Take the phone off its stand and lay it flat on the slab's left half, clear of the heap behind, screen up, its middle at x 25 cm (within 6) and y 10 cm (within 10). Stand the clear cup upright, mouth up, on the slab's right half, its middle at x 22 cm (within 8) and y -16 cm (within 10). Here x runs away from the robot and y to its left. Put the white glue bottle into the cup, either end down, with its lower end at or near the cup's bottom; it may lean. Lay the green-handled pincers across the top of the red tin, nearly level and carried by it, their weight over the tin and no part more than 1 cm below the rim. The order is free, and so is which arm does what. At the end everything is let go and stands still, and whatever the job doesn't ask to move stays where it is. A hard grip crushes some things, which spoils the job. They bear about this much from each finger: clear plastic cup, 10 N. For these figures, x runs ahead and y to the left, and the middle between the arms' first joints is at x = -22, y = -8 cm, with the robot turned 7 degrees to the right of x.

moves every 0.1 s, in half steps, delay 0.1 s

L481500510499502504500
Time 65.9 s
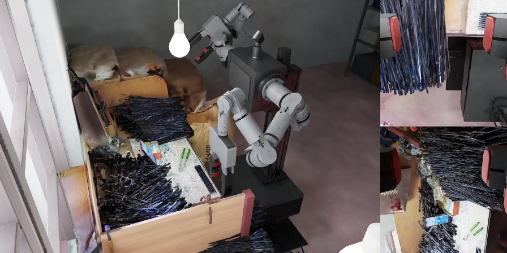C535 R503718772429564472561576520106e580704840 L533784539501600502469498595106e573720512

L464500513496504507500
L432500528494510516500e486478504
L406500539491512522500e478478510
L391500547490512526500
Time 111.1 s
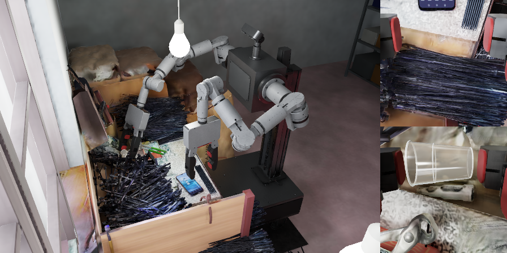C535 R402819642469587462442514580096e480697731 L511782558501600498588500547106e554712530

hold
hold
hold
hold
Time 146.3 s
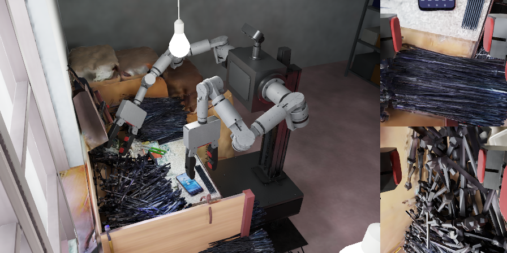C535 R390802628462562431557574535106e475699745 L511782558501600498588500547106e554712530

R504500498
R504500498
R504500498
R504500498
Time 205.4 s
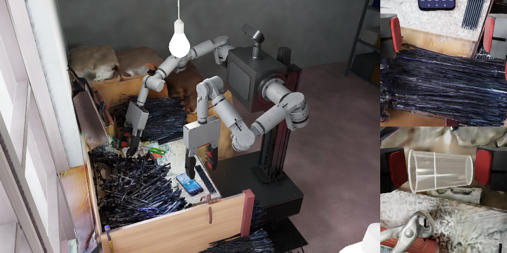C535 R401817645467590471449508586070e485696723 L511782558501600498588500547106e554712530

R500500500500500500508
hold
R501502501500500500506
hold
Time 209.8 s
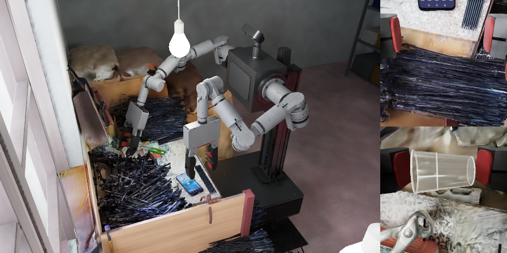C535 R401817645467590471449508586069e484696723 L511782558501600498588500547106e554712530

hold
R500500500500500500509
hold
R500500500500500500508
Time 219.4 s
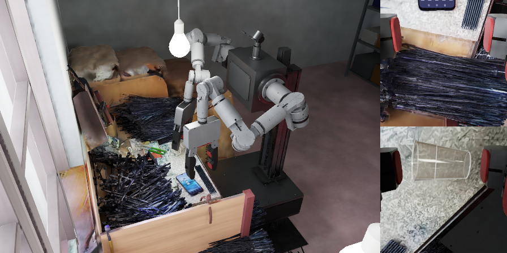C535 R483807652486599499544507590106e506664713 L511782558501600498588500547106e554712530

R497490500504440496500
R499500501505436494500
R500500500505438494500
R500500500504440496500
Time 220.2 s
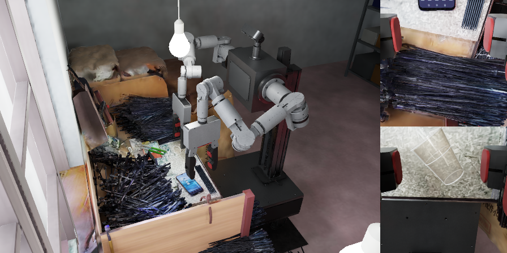C535 R482804652495600498458500591106e494672719 L511782558501600498588500547106e554712530

R501500499504442496500
R503500500504448496500
R504500501504454496500e512510481
R501500499504464496500e516502479
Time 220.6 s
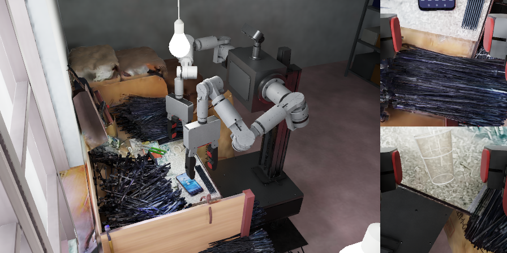C535 R482804652499600500426499567106e495675717 L511782558501600498588500547106e554712530

R503502500503474497500
R503500500501486499500
hold
hold
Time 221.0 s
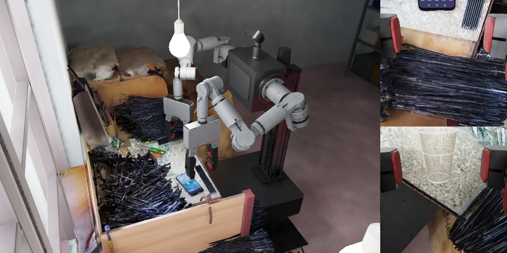C535 R482803652500600502416499554106e496676714 L511782558501600498588500547106e554712530

hold
hold
R500518497
R500534494
R501542493500502500495
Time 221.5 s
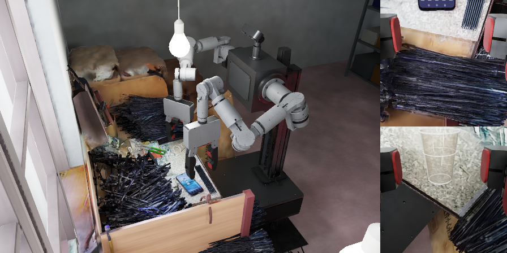C535 R483806651501600502416500554106e496677714 L511782558501600498588500547106e554712530

R501542493500502500495
R500534497500502500493
R499526499500500500491
R499520499500500500492
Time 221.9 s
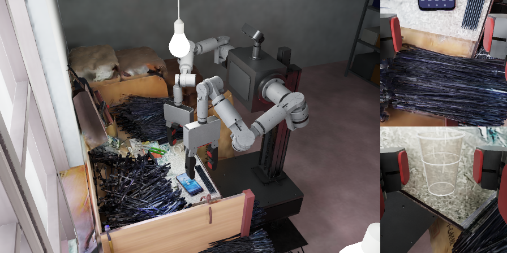C535 R483813650501600502416500555091e496682712 L511782558501600498588500547106e554712530

R500518500500500500491
R500512500500500500491
R500508500500500500493
R500506500
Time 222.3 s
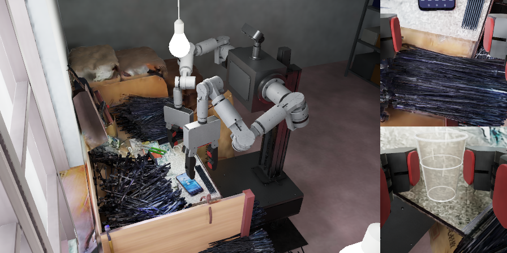C535 R483817650501600502416500555069e496684711 L511782558501600498588500547106e554712530

R499504499500500500495
R499504499500500500491
hold
R500502500500500500491
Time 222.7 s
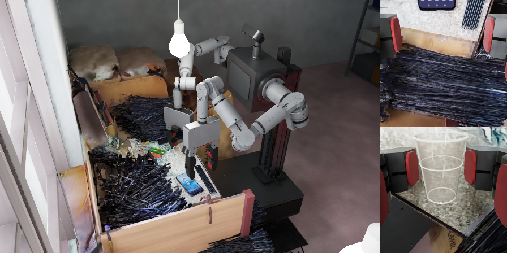C535 R482818650501600502416500555062e496684711 L511782558501600498588500547106e554712530

R500500500500500500491
hold
hold
hold
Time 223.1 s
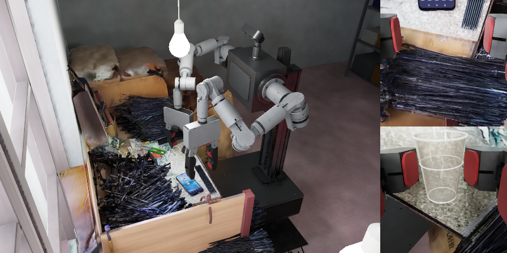C535 R482818650500600502416499555051e496685711 L511782558501600498588500547106e554712530

R500500500499500501506
R500500500500500500495
R501502501500500500506
hold
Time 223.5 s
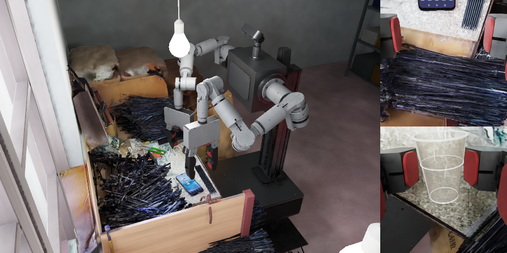C535 R483818650500600502416499554048e496684711 L511782558501600498588500547106e554712530

R500498497500500500505
R500500500500500500506
hold
R500500500500500500506
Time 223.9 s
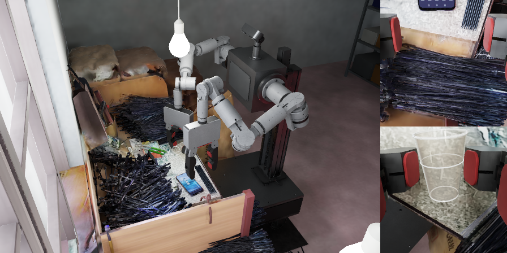C535 R482818650500600502416499554052e496684711 L511782558501600498588500547106e554712530

hold
R500500500500500500508
hold
R500500500500500500506
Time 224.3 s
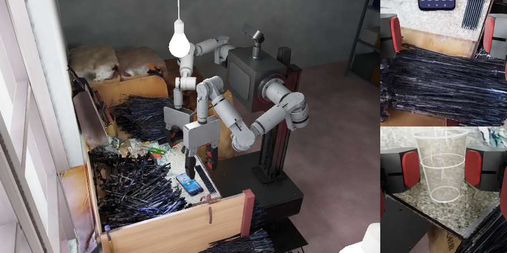C535 R482818650500600501416499554049e496684711 L511782558501600498588500547106e554712530

hold
hold
R500500500500500500506
hold
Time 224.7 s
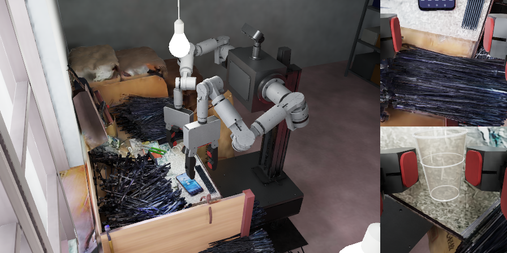C535 R482818650500600501416499554050e496684711 L511782558501600498588500547106e554712530

R500500500500500500508
hold
R500500500500500500507
hold
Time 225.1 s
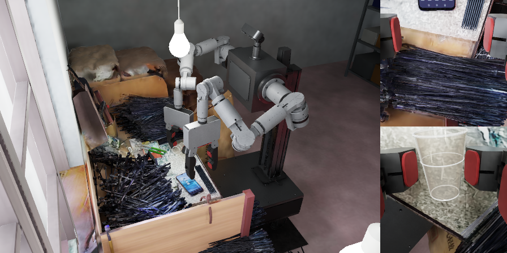C535 R482818650500600501416499554049e496684711 L511782558501600498588500547106e554712530

R500500500500500500508
R500500500500500500506
hold
R500500500500500500505
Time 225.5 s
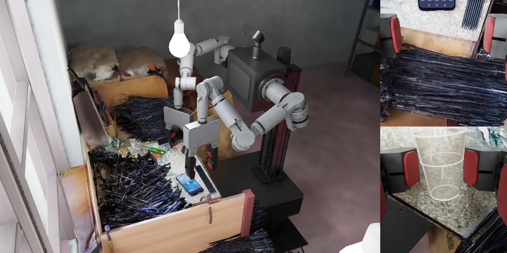C535 R482818650500600501416499554051e496684711 L511782558501600498588500547106e554712530

hold
R500500500500500500508
hold
R500500500500500500507
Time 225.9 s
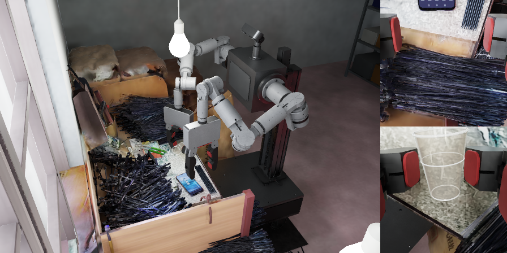C535 R482818650500600502416499554051e496684711 L511782558501600498588500547106e554712530

hold
hold
R501500499500500500505
hold
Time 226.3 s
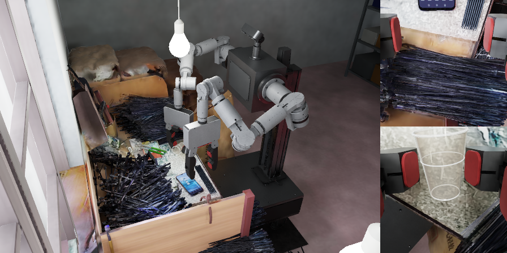C535 R482818650500600502416499554049e496684711 L511782558501600498588500547106e554712530

R500500500500500500507
hold
R500500500500500500507
hold
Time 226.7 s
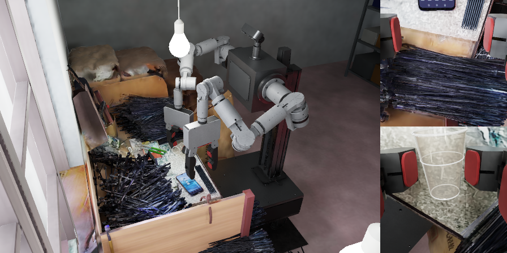C535 R482818650500600502416499554050e496684711 L511782558501600498588500547106e554712530

R500500500500500500509
R500500500500500500506
hold
R500500500500500500507
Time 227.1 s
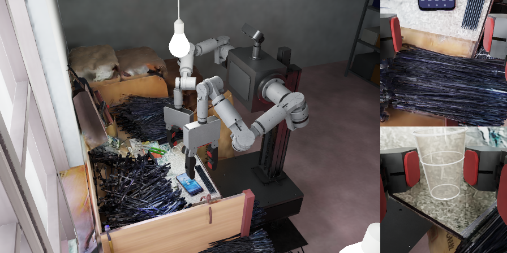C535 R482818650500600502416499554051e496684711 L511782558501600498588500547106e554712530

hold
R500500500500500500506
hold
R500500500500500500508
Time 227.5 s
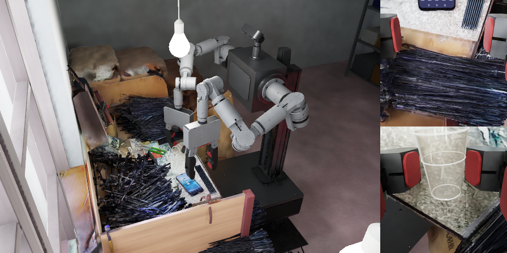C535 R482818650500600502416499554049e496684711 L511782558501600498588500547106e554712530

hold
R500500500500500500505
R500500500500500500505
hold
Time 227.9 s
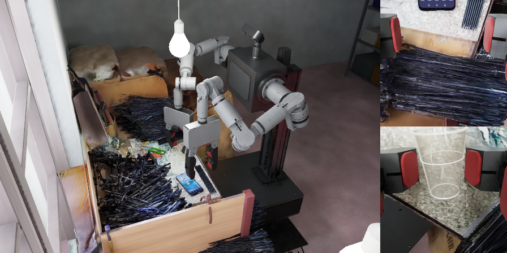C535 R482818650500600502416499554049e496684711 L511782558501600498588500547106e554712530

R500500500500500500507
hold
R500500500500500500508
hold
